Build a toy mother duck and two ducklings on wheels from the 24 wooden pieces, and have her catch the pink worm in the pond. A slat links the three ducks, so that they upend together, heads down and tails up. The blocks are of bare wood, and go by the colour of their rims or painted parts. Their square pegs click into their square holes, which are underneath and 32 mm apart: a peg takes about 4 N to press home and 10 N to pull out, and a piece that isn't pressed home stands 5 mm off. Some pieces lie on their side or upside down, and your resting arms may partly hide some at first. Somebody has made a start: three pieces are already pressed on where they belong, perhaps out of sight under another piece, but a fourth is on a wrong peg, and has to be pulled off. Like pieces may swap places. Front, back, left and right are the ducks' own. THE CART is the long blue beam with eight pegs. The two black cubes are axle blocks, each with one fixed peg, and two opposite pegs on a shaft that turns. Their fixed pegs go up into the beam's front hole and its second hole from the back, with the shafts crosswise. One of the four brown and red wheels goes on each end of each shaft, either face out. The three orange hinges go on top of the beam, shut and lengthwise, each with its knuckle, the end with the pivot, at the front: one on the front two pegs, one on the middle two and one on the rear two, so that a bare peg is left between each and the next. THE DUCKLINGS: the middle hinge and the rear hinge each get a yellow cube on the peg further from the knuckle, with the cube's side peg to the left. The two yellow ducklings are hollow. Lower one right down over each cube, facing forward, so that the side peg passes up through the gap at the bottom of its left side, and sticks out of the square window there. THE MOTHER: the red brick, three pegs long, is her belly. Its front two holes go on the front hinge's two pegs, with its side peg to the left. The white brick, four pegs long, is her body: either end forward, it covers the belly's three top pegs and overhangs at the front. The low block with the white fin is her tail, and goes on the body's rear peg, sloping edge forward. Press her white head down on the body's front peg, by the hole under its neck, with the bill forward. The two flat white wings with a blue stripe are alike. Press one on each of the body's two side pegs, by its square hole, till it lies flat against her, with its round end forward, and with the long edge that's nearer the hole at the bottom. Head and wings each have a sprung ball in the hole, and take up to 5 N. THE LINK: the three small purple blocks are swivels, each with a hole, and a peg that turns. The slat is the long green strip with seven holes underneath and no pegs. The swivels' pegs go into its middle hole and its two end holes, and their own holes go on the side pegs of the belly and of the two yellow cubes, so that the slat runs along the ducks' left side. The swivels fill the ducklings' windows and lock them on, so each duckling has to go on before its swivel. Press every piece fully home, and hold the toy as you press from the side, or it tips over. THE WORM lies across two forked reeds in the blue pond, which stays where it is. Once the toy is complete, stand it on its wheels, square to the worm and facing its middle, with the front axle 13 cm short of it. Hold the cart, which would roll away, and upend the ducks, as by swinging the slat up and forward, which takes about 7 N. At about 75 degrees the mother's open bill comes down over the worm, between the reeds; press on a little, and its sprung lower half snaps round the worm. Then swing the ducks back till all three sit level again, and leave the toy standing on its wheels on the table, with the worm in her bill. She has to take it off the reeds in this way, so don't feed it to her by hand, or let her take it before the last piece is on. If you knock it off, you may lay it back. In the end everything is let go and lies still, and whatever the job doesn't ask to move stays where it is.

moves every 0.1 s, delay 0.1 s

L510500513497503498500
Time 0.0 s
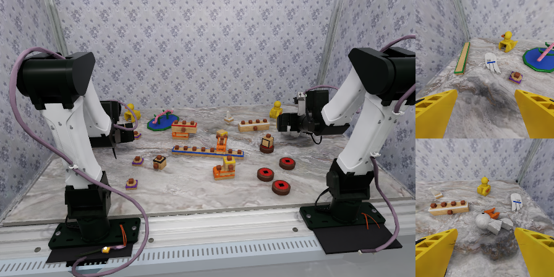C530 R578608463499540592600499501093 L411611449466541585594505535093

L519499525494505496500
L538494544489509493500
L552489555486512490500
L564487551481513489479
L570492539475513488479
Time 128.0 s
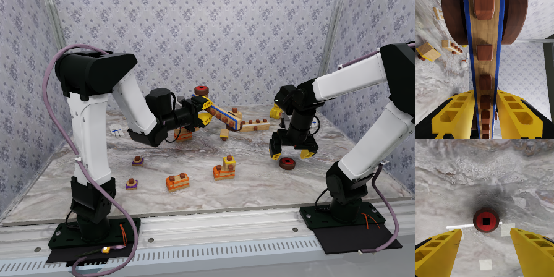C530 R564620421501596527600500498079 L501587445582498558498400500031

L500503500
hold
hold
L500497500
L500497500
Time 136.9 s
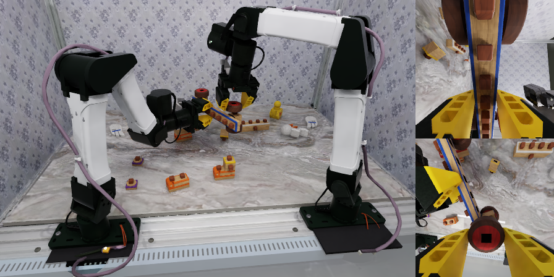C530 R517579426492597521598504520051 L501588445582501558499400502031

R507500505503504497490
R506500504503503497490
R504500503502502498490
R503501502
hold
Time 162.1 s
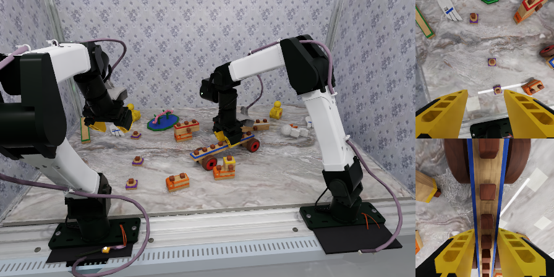C530 R514618438506600502556499417031 L429590414505593537599499489058

R508425511506479507490 L469479503500483500500
R516415513511468509490 L465475502500480500500
R523407514514461510490 L464476499499479499500
R526409511517457509490 L468480496498480499500
R524416508519454507490 L472483494498482499500
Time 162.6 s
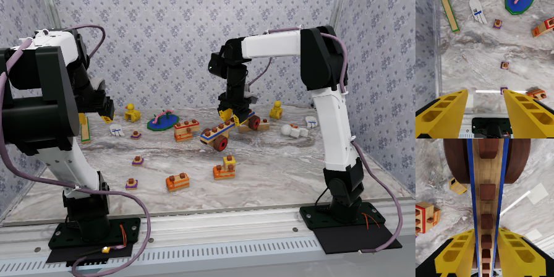C530 R519597443498599511577508437031 L416583414496592539599499512058

R524433505519452503490 L478487494498485499500
R523444505518451500490 L481488495498486499500
R522460507517450497490 L488492497499491499500
R522473508515449495490 L494494500499494499500
R521493508511449492490 L498496501499496499500
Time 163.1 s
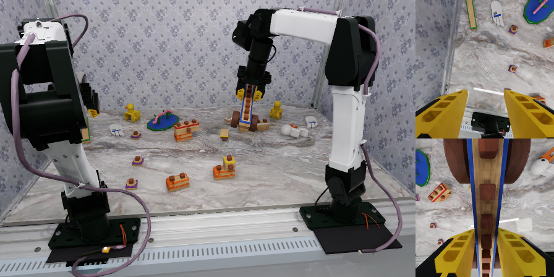C530 R531580446490597523598513489031 L408579412490592537596499527058

R520507509508449490490 L498496502499497499500
R517524510505449490490 L498496503
R515533513503449492490 L498496503
R514542512500449494490 L499497502
R514547512498450495490 L499498501
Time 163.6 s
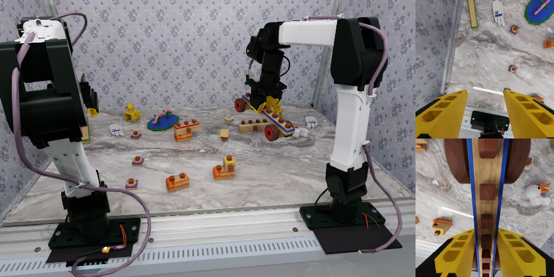C530 R545592445496599513589497546031 L408578412490593536596499529058

R512551510497453497490
R511552507496457499490
R504543508499468503490
R498535511502478505490
R492519514505487506490
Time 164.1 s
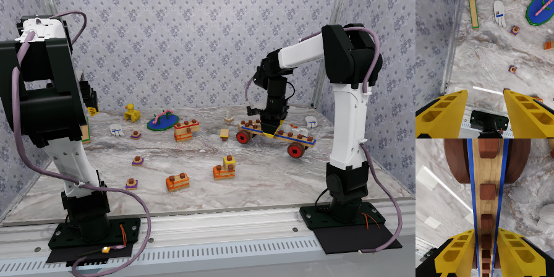C530 R554613443502600499557500582031 L408578412490593536595499530058

R489508515505492507490
R489500514505496507490
R491498512504498506490
R492498510503499506490
R492498509503500506490
